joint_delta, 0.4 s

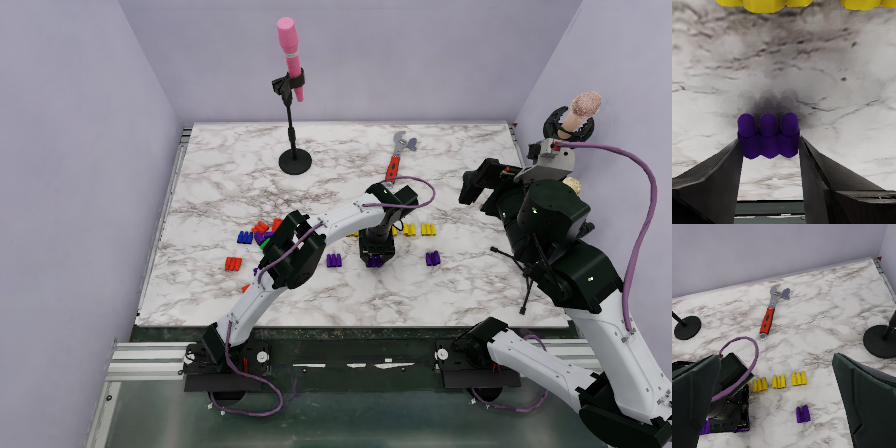R joints 33 45 73 -38 35 17, 242 -251 403, 99 -4 -15, -7 -98 -18, 87. L joints -54 138 118 -69 -2 -54, 253 -69 23, 6 1 -100, 1 -100 -1, 40. Camera -174 46 947, 51 -1 -86, -1 -100 0

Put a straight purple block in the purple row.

L500503500512488500485
